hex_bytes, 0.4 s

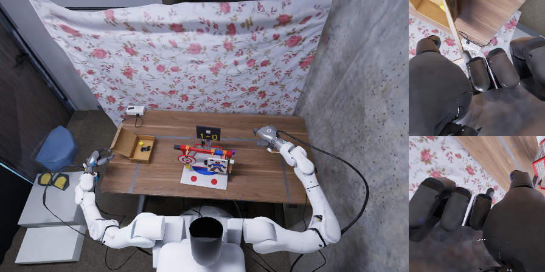R 289 1078 717, -17 92 34, 14 37 -92, 38, tips -42 -137 237, -41 -184 237, -13 -139 139, 5 -144 129, 24 -149 124. L -625 1262 727, 62 60 51, -70 13 70, 44, tips -60 141 226, -59 194 226, -25 148 130, -6 152 122, 13 163 111. Camera 1426, -1 82 57, 100 1 0

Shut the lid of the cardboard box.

9FA9517FC8AF8F06658757F68168047F77E68068008008008008008008008008008107F288980E8077FE804800800800800800800800800800800800800800800800
